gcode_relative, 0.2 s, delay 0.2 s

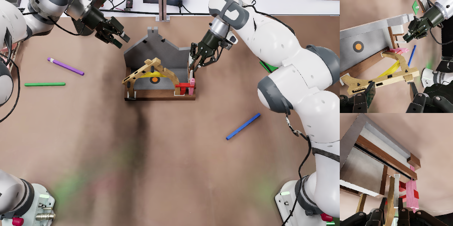R 536 -125 152, -47 52 -71, -71 -70 -4, 21. L 543 160 306, -27 -73 -62, -22 -58 78, 59. Camera -188 0 1147, 45 -2 -89, -1 -100 1

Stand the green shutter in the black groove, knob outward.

T1 G91 G1 X0.0 Y0.0 Z0.0 A0.2 B-0.2 C-0.1 S20.2
T2 G91 G1 X0.0 Y0.0 Z0.0 A0.0 B0.0 C0.0 S59.7
